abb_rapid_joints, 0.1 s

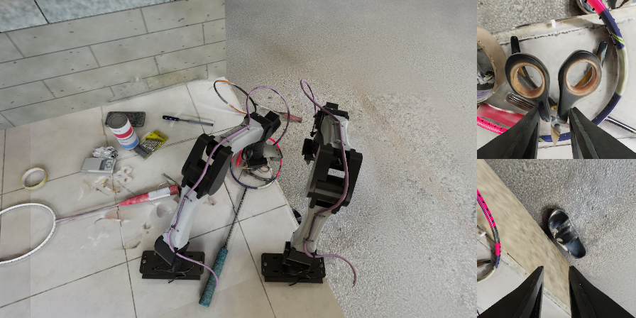R joints -14 108 84 -66 0 0, 339 -275 99, -1 0 -100, -24 -97 0, 23. L joints -36 130 105 -65 0 41, 352 -68 49, 0 1 -100, -97 -23 0, 27. Camera -176 -6 970, 51 0 -86, 2 -100 2
T_ROB_R: MoveAbsJ [-13.9,108.4,84.1,-66.2,-0.2,0.0], vmax, fine, tool0;
T_ROB_R: g_MoveTo 23.5;
T_ROB_L: MoveAbsJ [-36.3,130.2,105.1,-65.2,-0.4,40.6], vmax, fine, tool0;
T_ROB_L: g_MoveTo 27.2;

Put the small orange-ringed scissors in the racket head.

T_ROB_R: g_MoveTo 23.0;
T_ROB_L: MoveAbsJ [-36.3,130.6,104.0,-63.7,-0.3,40.7], vmax, fine, tool0;
T_ROB_L: g_MoveTo 0.3;
